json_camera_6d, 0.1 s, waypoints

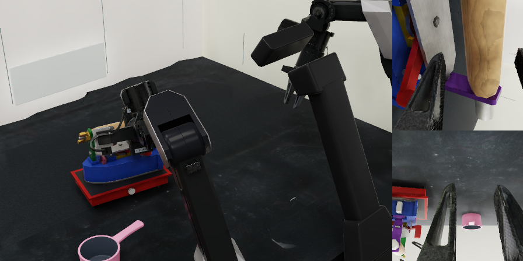R 245 -74 1495, -35 92 20, 64 38 -67, 31. L -159 -2 1371, -41 2 91, -19 -98 -6, 53. Camera 843, 0 -87 -49
{"right": {"position": [0.245, -0.074, 1.495], "rotation": [0.690, 0.107, 0.715, 0.635, 0.383, -0.671], "gripper": 0.031}, "left": {"position": [-0.159, -0.002, 1.371], "rotation": [-0.891, 0.193, -0.410, -0.186, -0.981, -0.058], "gripper": 0.053}}

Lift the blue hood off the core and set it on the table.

{"right": {"position": [0.246, -0.074, 1.496], "rotation": [0.695, 0.107, 0.711, 0.630, 0.386, -0.673], "gripper": 0.031}, "left": {"position": [-0.164, -0.006, 1.368], "rotation": [-0.883, 0.233, -0.408, -0.218, -0.972, -0.084], "gripper": 0.053}}
